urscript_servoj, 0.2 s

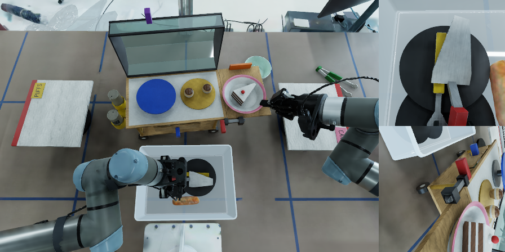R joints 43 -86 98 -9 111 -69, 483 -286 192, 41 66 -63, 34 53 78, 4. L joints -16 -121 -99 -113 -103 8, 262 30 42, 0 -28 -96, -100 2 -1, 36. Camera 177 -26 811, 35 -1 -94, -2 -100 0
servoj([0.7438, -1.4959, 1.7041, -0.1487, 1.9346, -1.2002]) # right
rq_move(245) # right
servoj([-0.2746, -2.1045, -1.7200, -1.9636, -1.7913, 0.1310]) # left
rq_move(149) # left

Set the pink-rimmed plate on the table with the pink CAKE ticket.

servoj([0.7510, -1.4987, 1.7159, -0.1580, 1.9423, -1.1998]) # right
rq_move(255) # right
servoj([-0.2765, -2.1032, -1.7359, -1.9494, -1.7925, 0.1298]) # left
rq_move(151) # left
